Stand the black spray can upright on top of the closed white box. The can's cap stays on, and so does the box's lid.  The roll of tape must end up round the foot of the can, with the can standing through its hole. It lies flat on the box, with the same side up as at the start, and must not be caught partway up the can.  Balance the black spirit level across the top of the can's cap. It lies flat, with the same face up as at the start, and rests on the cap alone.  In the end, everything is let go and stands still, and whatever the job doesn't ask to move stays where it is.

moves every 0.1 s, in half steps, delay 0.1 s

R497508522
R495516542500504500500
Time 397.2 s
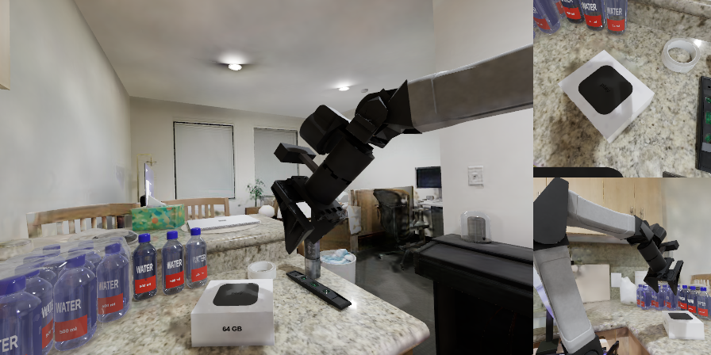C498 R515531348448570549570501572074

R490528565502506500493
R486540585500508498493
R486546585500506498500
R484544587500506500495
R482538586504506500491
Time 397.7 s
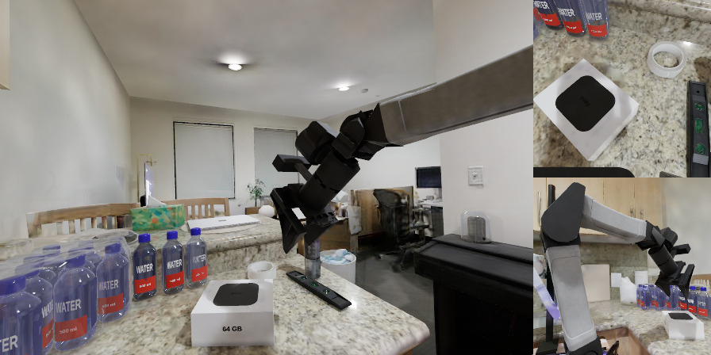C498 R514536360452570553575501567064

R481536592504506502500
R484530569
R488534569502504500491
R488536573502506500493
R484542589502508500500
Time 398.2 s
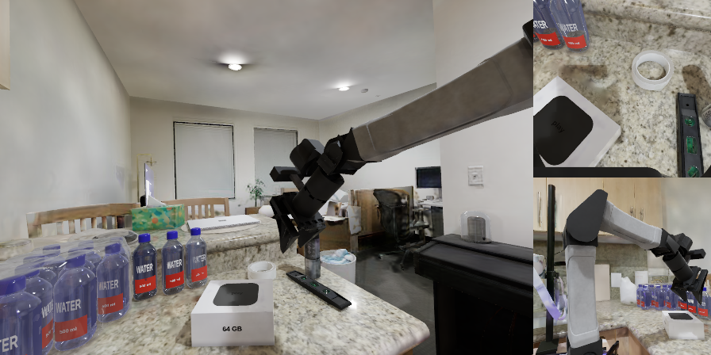C498 R512540374454568557578501562051

R490540569500506498500
R494544570500508498492
R493544574500510498494
R491548592502512500500
R496546570500510498500
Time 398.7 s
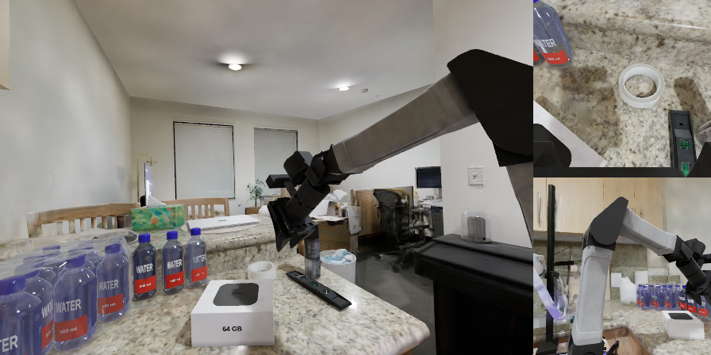C498 R509545387456566561581501558044

R500550568498512498500
R500548572498512498500
R497552592500516498500
R504550571498514498500
R508556569498516496500
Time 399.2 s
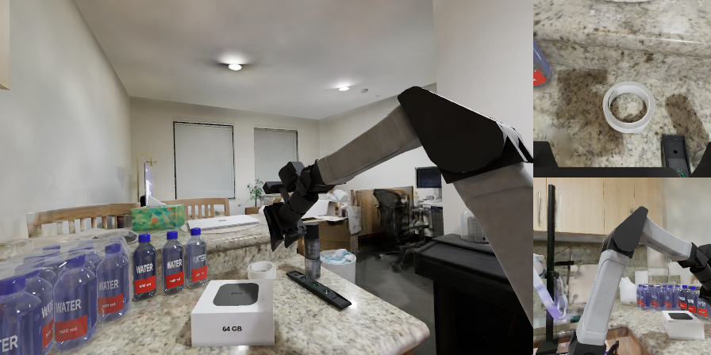C498 R506549401458564564584501555044

R508556567496514496500
R503554575498516498500
R508558569496514498500
R512558556495514495500
R511554546495510495500
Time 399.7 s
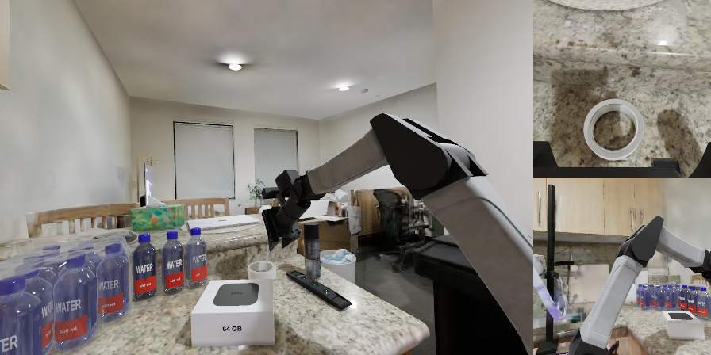C498 R505553413460563567586500551044

R512552536493510495500
R513552528493508495500
R515554524491508495500
R518556522491508493500
R516558522491508493500
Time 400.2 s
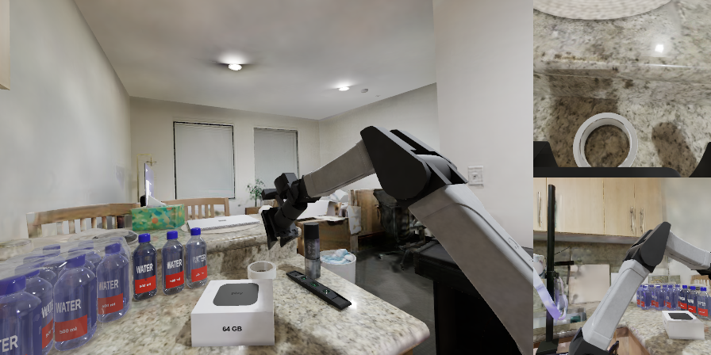C498 R504554420461561569587500550044

R516560520489508493500
R516560514489506493500
R519558508487506492500
R522558501487506492500
R520556500487506492500
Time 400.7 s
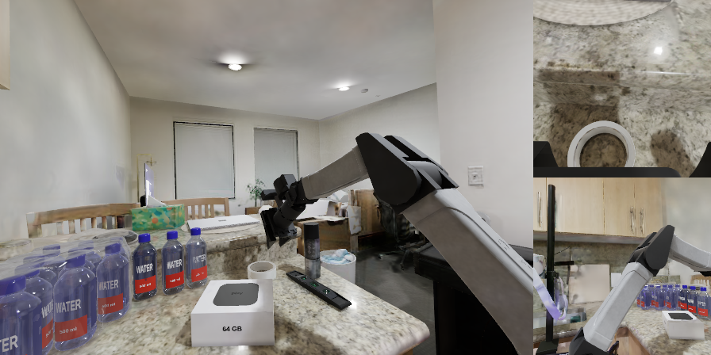C498 R503554423461560570587500549044

R520558498487506492500
R518558498487506492500
R519554496487506492500
R515540496491504493500
R511518495495504495500
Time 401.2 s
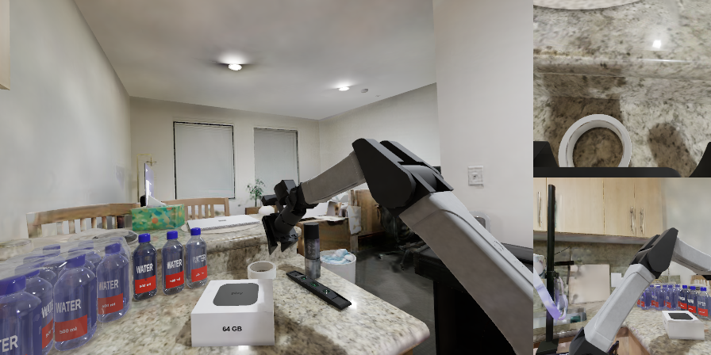C498 R505560423463564568588500548044

R504500496
R500494498
R498494498
R498494498
R498494498
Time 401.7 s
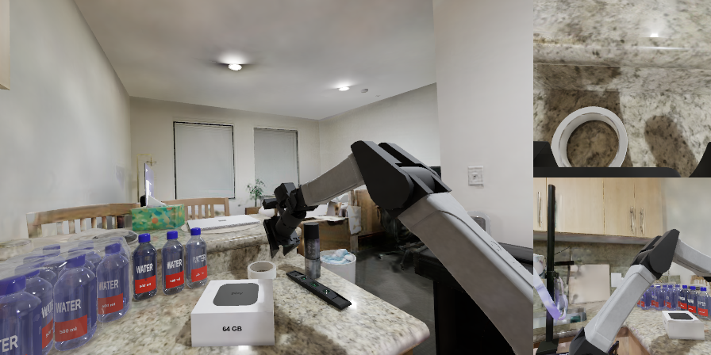C498 R506562423466565567589499546044

R496494498
R496494498
R498496498
R498494500
R498496498
R498494500
R498496498
R498496500
R498496500
R498496500
R500496500
hold
R492504513
R487510527
R477528546
R473550555
R479574540494498497500
R489588523489498495500
R494582513489498495500
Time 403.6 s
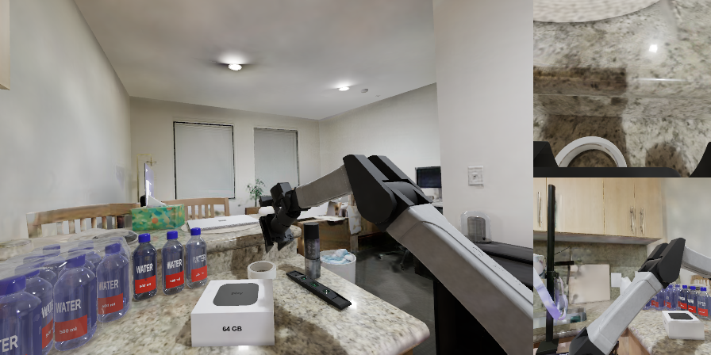C498 R502562431464562570589499546044

R492566515492498497500
R492554515
R492548515
R494548513
R495550509
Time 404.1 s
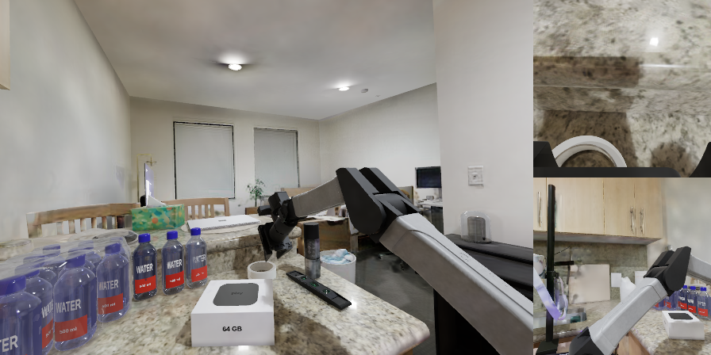C498 R500569434465564569589499546044

R497552508
R495552509
R495546509
R495538509
R495532509
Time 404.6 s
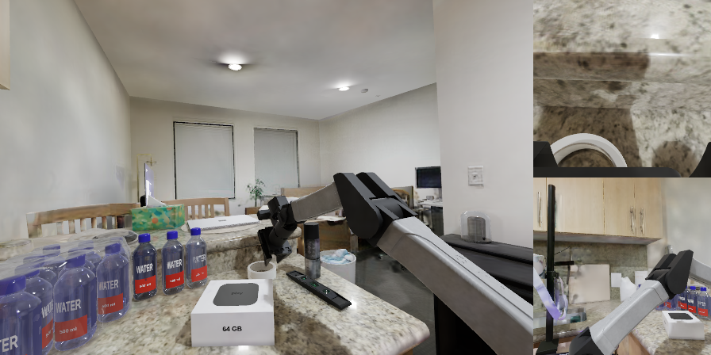C498 R500573434465565568589499546044

R495528509
R495528509
R497526508
R497516508
R497502508
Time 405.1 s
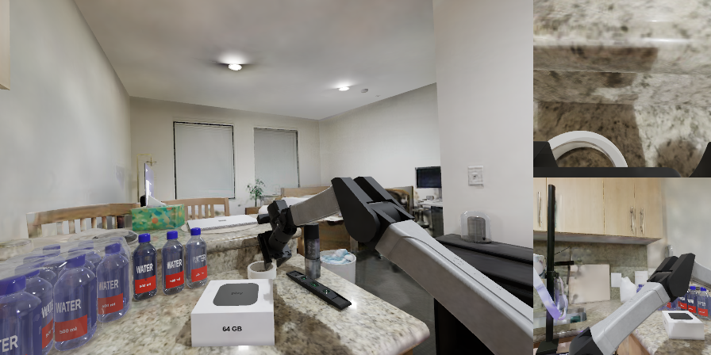C498 R500577434466567566589499546044

R497488510
R497484508
R499488506
R502496500
hold
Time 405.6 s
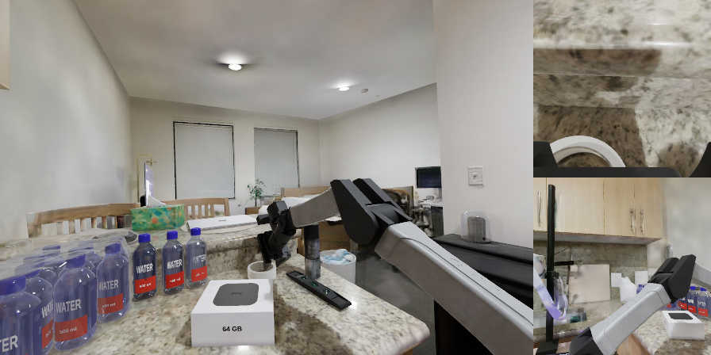C498 R500577435465565568589499546044

hold
hold
hold
hold
hold
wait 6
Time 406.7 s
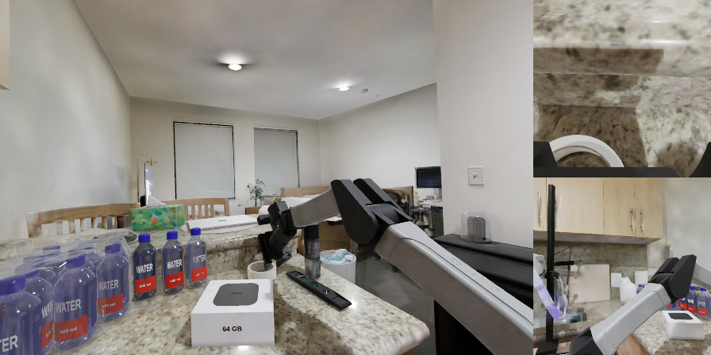C498 R500577435465565567589500546044

R498494500
R498494500
R498492500
R498494500502500500460
R498494500502500500460
R498494500502500500470
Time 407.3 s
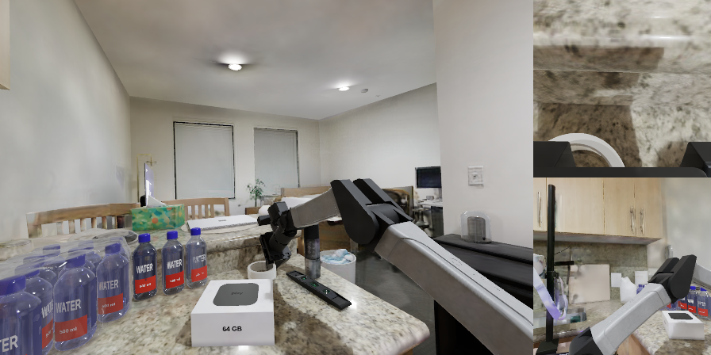C498 R500578435465566567589500546022

R500492500502500500488
R500492500502500500488
R500494500502500500488
R500470500
R500446502
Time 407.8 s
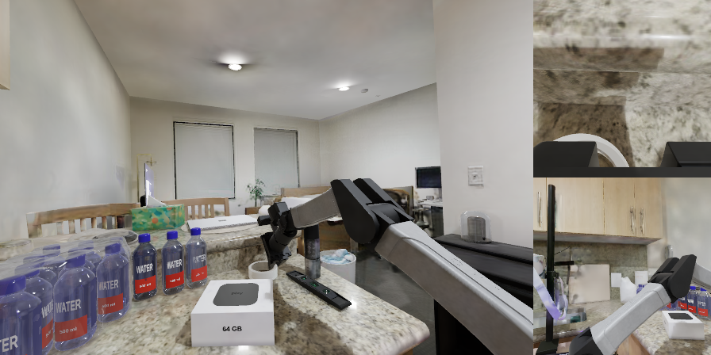C498 R500578435465565567589500546013

R500402502508500503490
R498360504513500506490
R496334500519496510490
R494356503519496510490
R492360497519494510490
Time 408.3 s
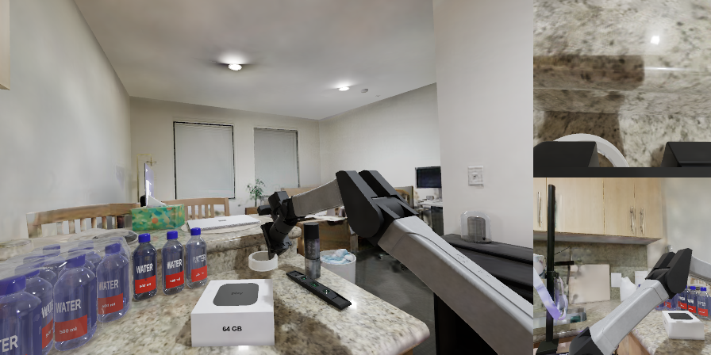C498 R500566434464563569588499547013

R486392468505490505490
R477416437494486497490
R474440412489484495490
R467452400487482492490
R461466389487480492490
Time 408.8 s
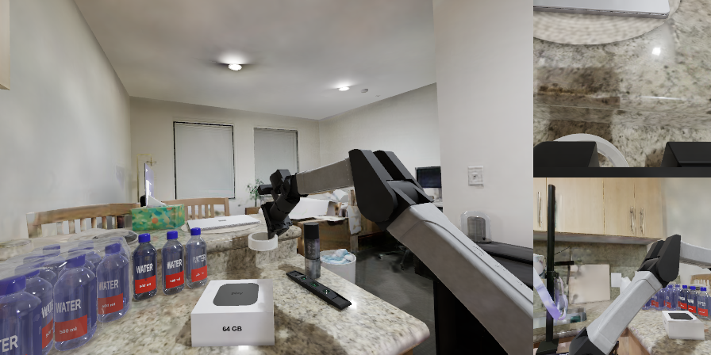C498 R500549428461561569587499550013

R468484414487484494490
R476502415489484495490
R482512415490486497490
R481512405492484497490
R472490432500486502490
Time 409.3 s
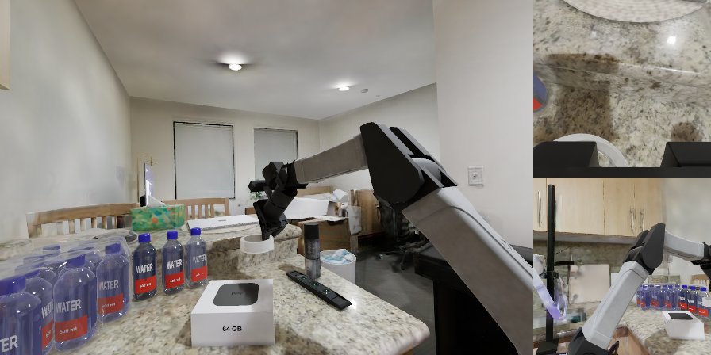C498 R497548410459568560582499558013

R457472439507484507490
R455466438509486509490
R458472425507484509490
R463476441507488507490
R462490443507488507490
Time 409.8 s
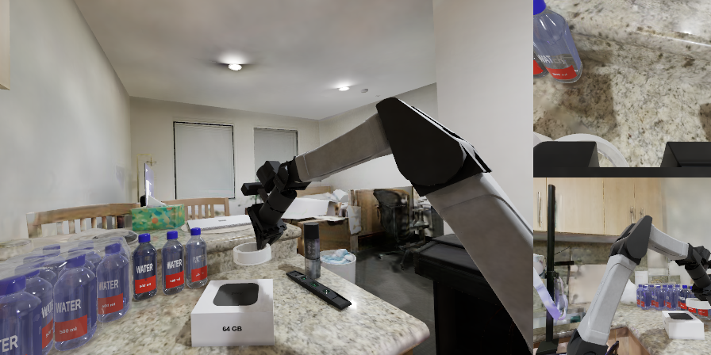C498 R493548394454570555576499565013

R465502442507490509490
R469512436505490507490
R470520450503492506490
R469518472505494509490
R473518489507498509490
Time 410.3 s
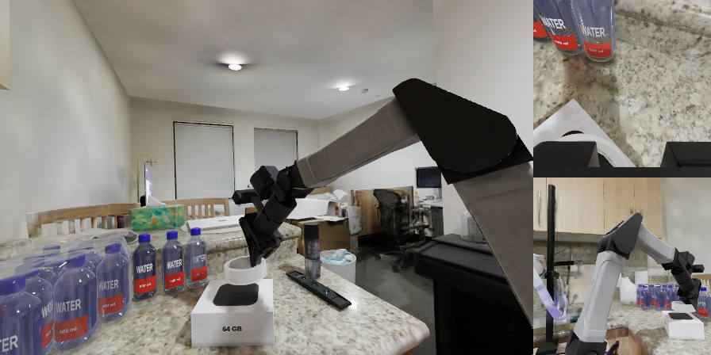C498 R489553381450570550570499571013

R478516495507500509490
R478506497507500509490
R478498501507500509490
R479494506507502509490
R481496506507502509490
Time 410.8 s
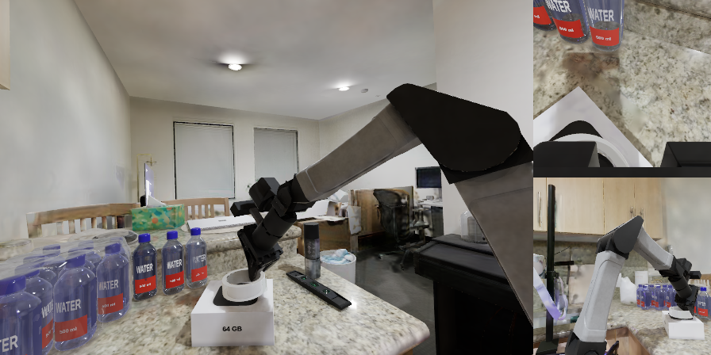C498 R489560379449570550569499572013

R481502504505502509490
R484506502503502506490
R483504504503502506490
R483502504503502506490
R484502502
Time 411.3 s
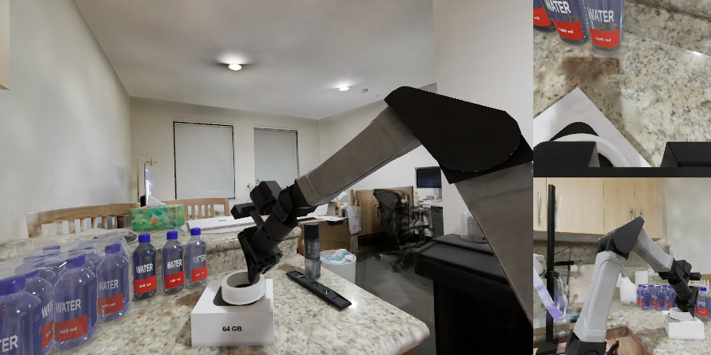C498 R488561379448568551569499572013

R486500500
R486500500
R486500500
R488500501
R492502501
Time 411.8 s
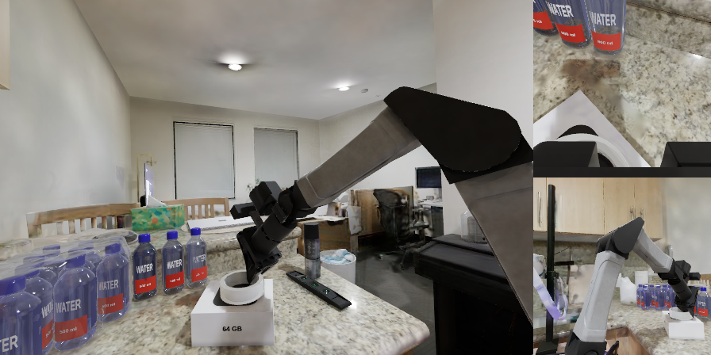C498 R487561379446567552569499572013

R498502504
R500504504
R502506504
R502506504
R502506504
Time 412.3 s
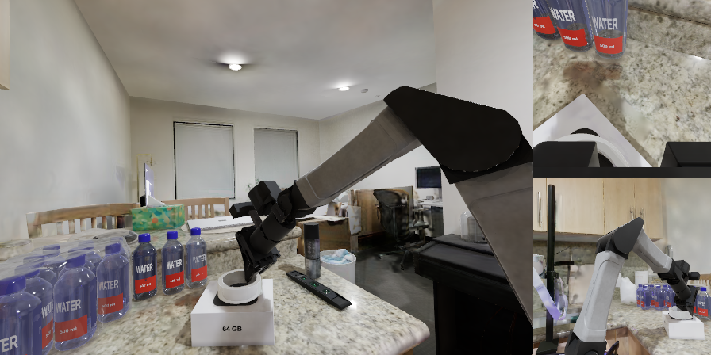C498 R486560379446566552569500572013

R502506502
R500506502
R500504502
R500504502
R500504502
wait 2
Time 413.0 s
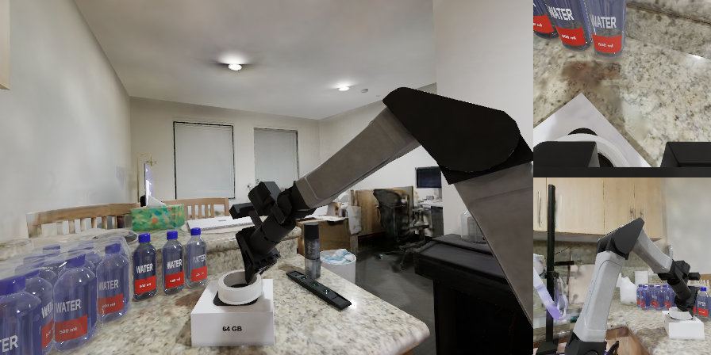C498 R486561379446566552570500572013

hold
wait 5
R500498500500500500528
R500498500500500500528
R500500500500500500526
R502502498500500498505
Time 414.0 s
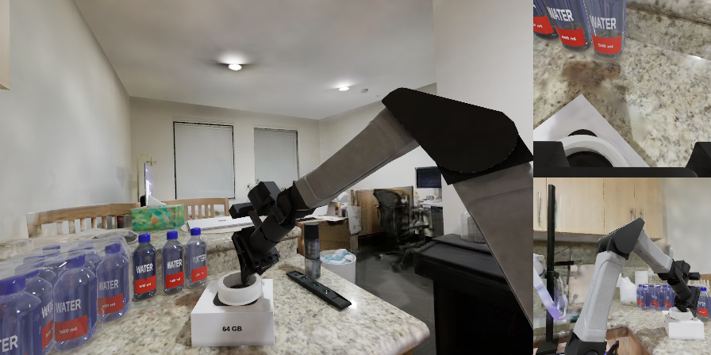C498 R486561379446566552570500572039

R502504498
R502504498
R502504498
R502504498
R502480496
R505456495
R507424493
R511402489498502500500
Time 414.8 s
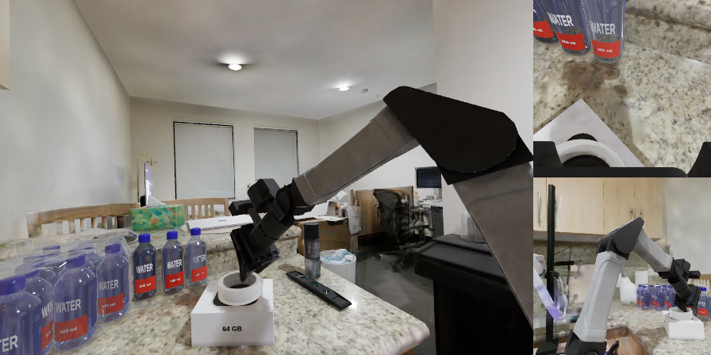C498 R486558380446566553570500571040

R537408496500506500506
R560420501502512500506
R585446510504518502514
R602466526508524503509
R611486533507526505505
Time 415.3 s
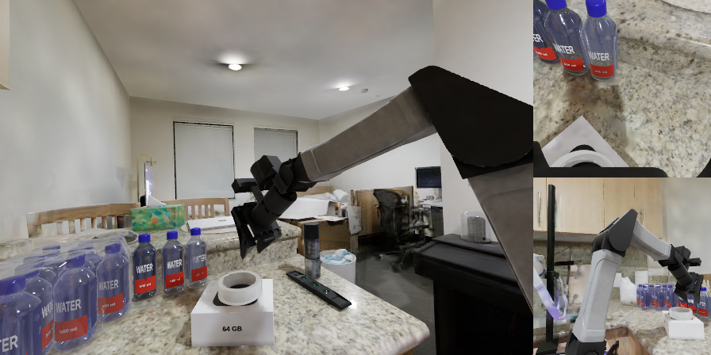C498 R489545382447563557573499569054

R607502537509528505511
R594502537513528510513
R588496540517528512506
R565482532517522512500
R566476536518522514508
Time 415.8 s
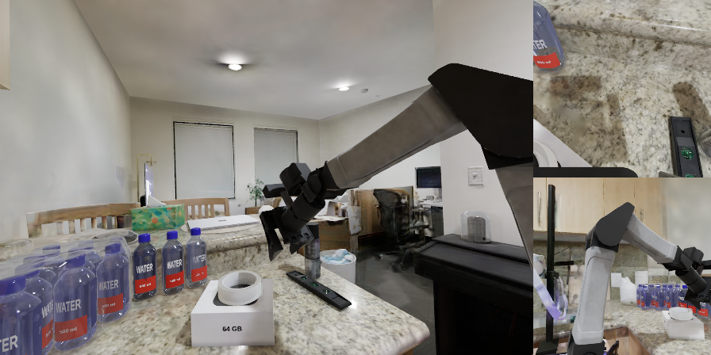C498 R509550389458562566583497555067

R570476538520524514507
R584482540520528514500
R571484532519524512500
R569484534517522512500
R567482532519520512500
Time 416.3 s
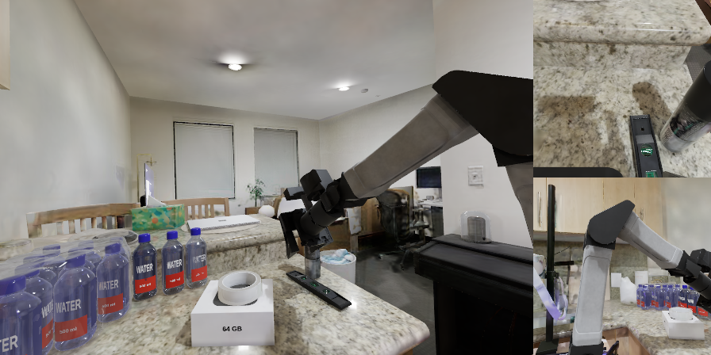C498 R521552397466555576590497543074

R571480534517520512500
R569484530515518512500
R544480517513512510500
R533484510511506507500
R530490505507502507500
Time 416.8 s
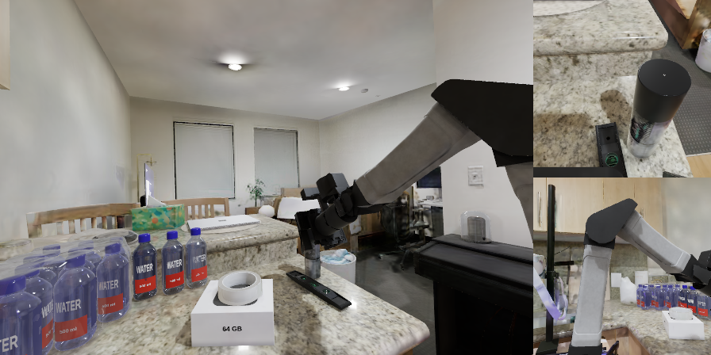C498 R532552404473549583595498532074

R534492506505502507500
R534496504504502504500
R524498499
R517502496502496504500
R517504496502496504500
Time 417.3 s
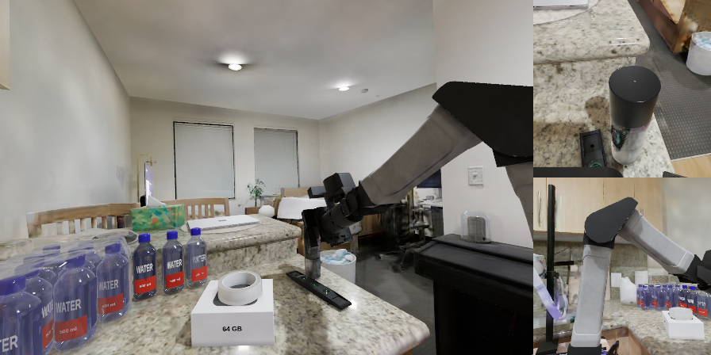C498 R538551407476546585596498528074

R518506498502496504500
R517510496500494504500
R511510491500494502500
R505512489500492502500
R502512486498492502500
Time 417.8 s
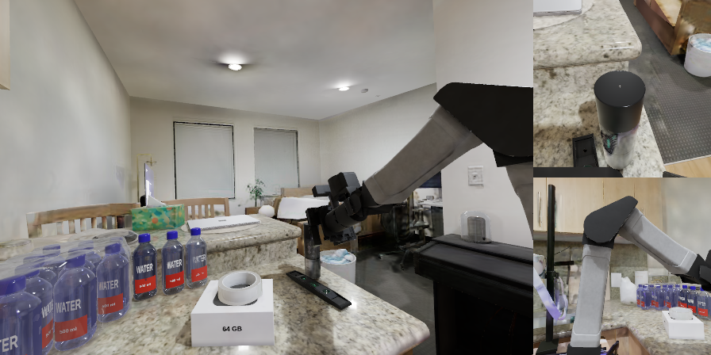C498 R540550408477545586596499527074

R501512488498492500500
R501510488498494500500
R503510488498494500500
R503510488
R503504492
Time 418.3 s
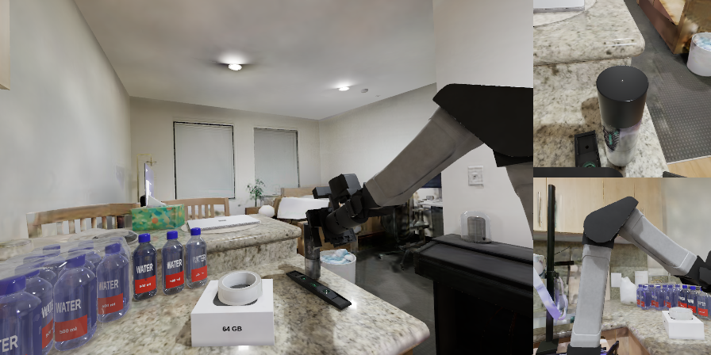C498 R540552407475546585596499528074

R500494498
R498486500
R498486502
R500488502
R500488500
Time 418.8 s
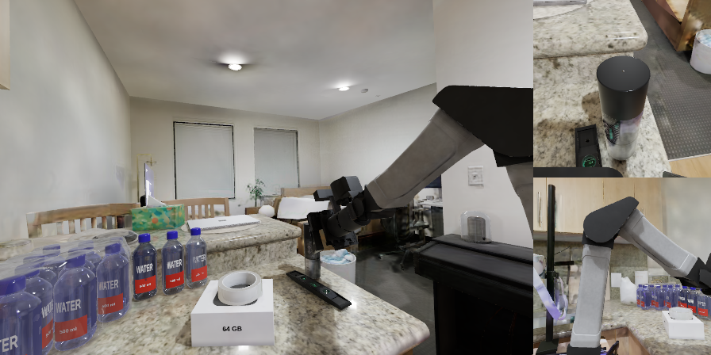C498 R540553406474547584595500530074

R500488500
R500490500
hold
hold
hold
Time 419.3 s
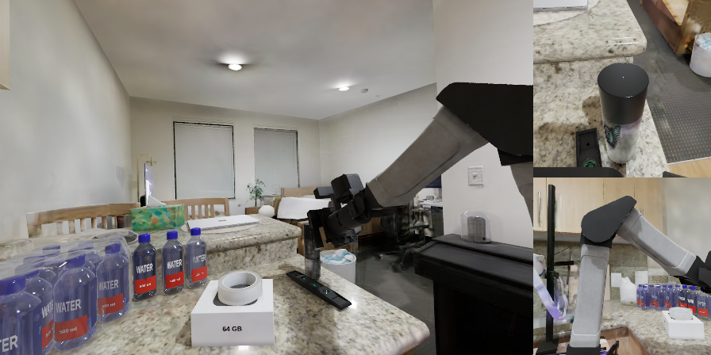C498 R540551407474545585595500530074

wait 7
R496508518
R490510533
R483516558
R479522576
R482524570500500500500
R485524559
R488518553
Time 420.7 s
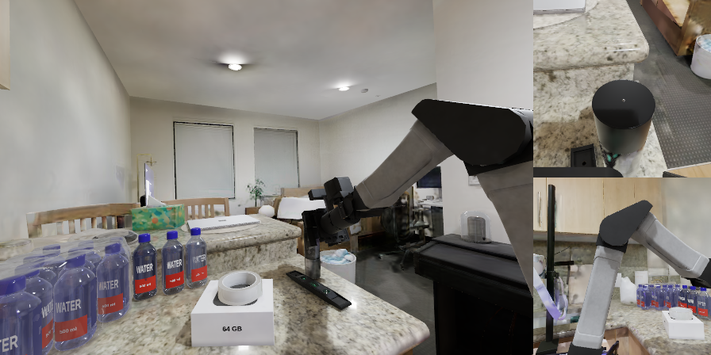C498 R538554415474545585595500530074

R488514551
R490514547
R493518540
R494520534
R496520532
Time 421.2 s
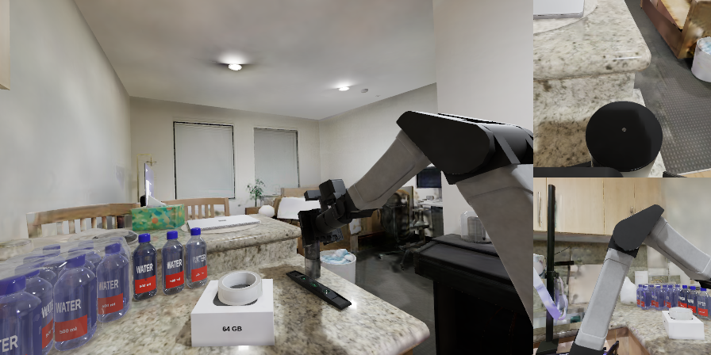C498 R536554422473544586595500530074

R496520532
R496522532
R497522526
R500524520
R500524514
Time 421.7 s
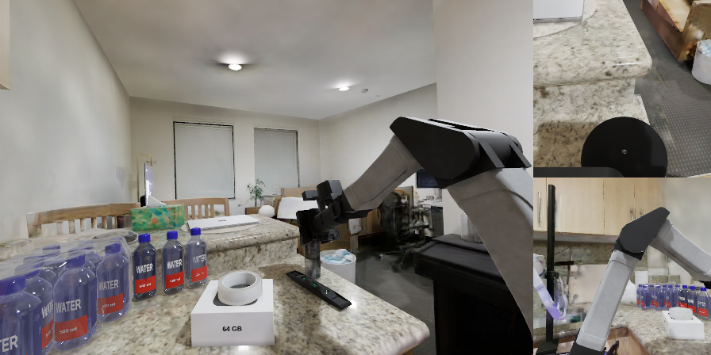C498 R535554425473543586595500530074

R501524512
R503524512
R503524512
R503522510
R502514504
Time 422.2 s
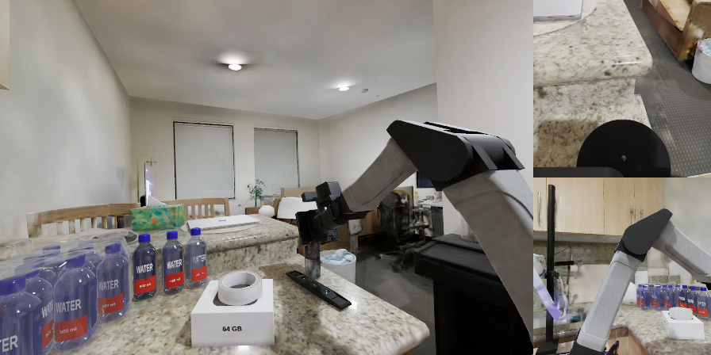C498 R534556427474544586596500530074

R502504500
R500498500
hold
hold
R500504496
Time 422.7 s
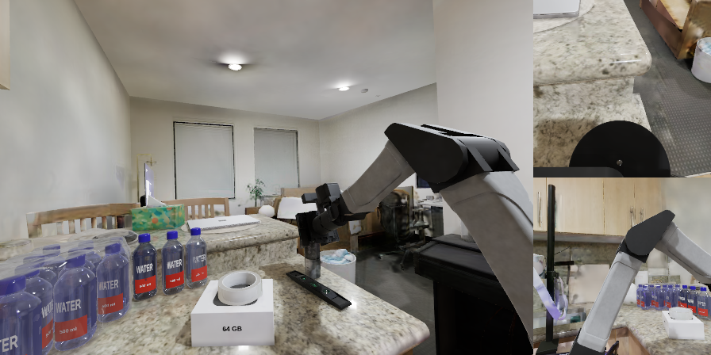C498 R535556428474544586596499529074

R500506496
R500504496
R500504498
R500502498500500500460
R500502498500500500460
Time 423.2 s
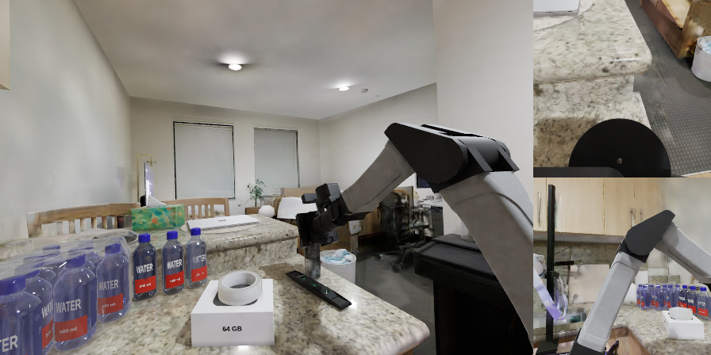C498 R535557427474545586596499529067

R500502498500500500460
R500502498500500500460
R502502500500502500460
R502500500500502500460
R502482500
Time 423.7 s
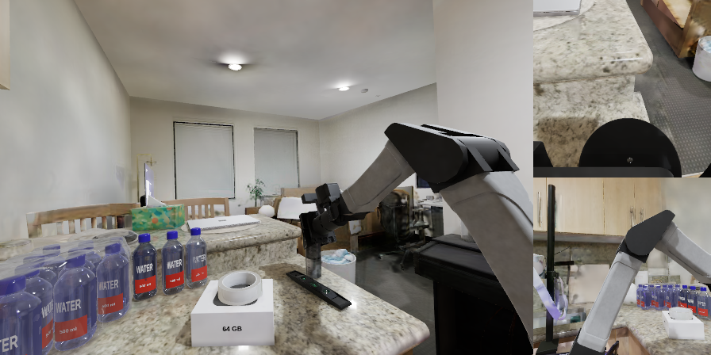C498 R534557427473545585595500530048

R502464500
R500430498
R500398498
R496358498
R492324497512500503490
R492338497515500506490
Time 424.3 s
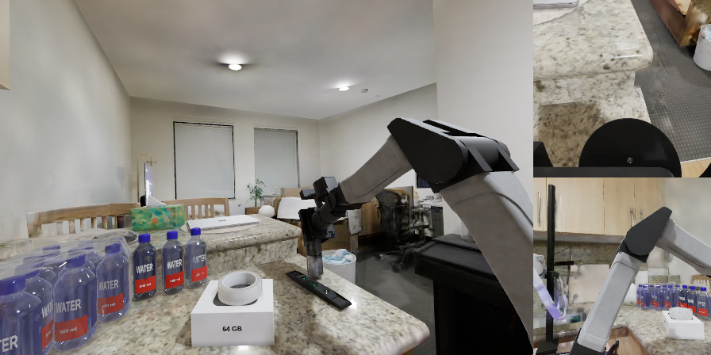C498 R535553427475552582595500530048

R489336489517500506490
R486342482515500506490
R486374482512500503490
R491396487513502506490
R493418487513502506490
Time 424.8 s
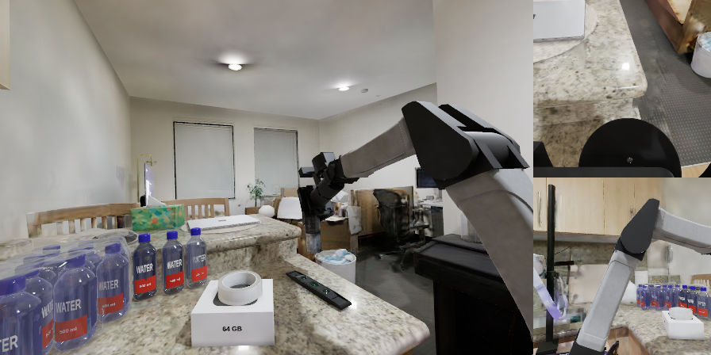C498 R535536427474550582595500530048

R493428489513502506490
R491426493515502506490
R491420495517502506490
R490422497517502506490
R490432499517502506490
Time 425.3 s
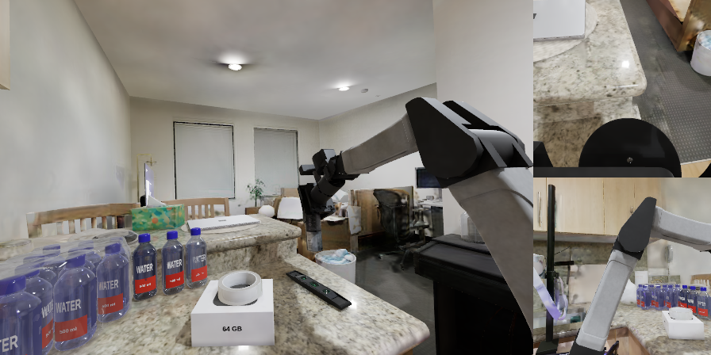C498 R535533425475551582595499530048

R494456503511502505490
R497486506506502503490
R499506510
R501514508
R499514508
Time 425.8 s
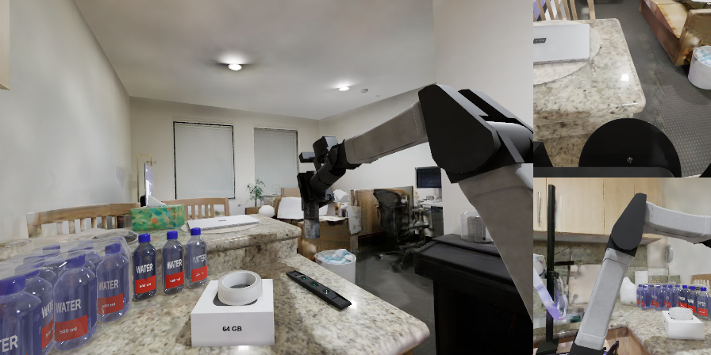C498 R534524425474545586596499529048

R499514508
R499516508
R499518506
R500518504
R500520502
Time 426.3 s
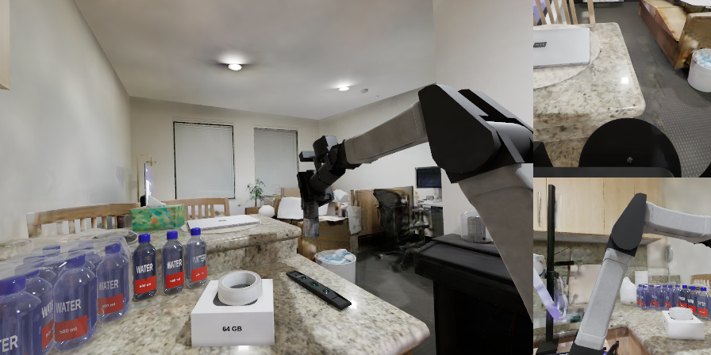C498 R534523425474543586596500529048

R500520502
R500520502
R500516500
R500510498
R502504498
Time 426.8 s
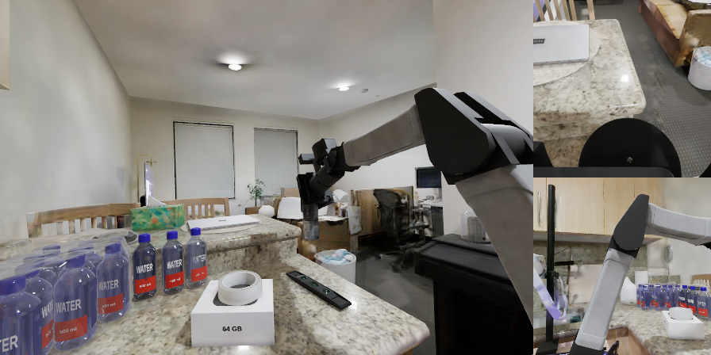C498 R533526426474544586596500529048

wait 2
R484496482498496500490
R468492466498492500490
R450484446498488500490
R434478428500482500490
R435462420502482500490
R441440419506480503490
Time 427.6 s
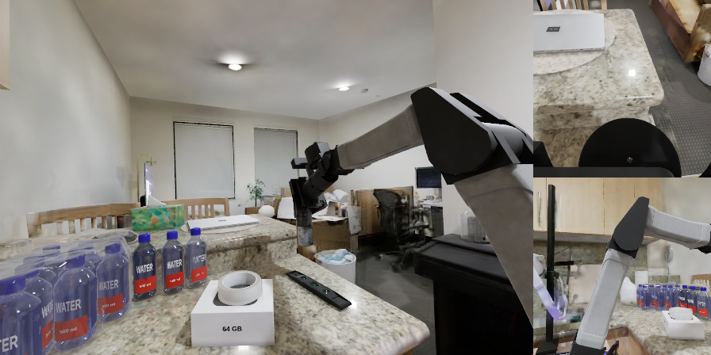C498 R525530421469548582594499535048

R445428419508480503490
R447434415506478503490
R462454429502482500490
R458470425498480500490
R455480420496478498490
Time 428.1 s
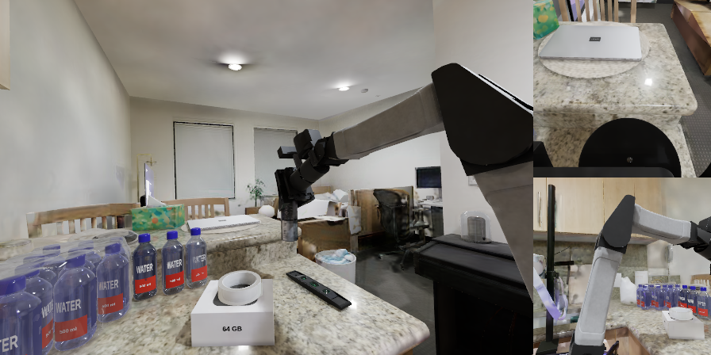C498 R513521410459543581589500545048

R448480411496474498490
R457476422498476498490
R455470420500474500490
R455470418500474500490
R448472409500472500490
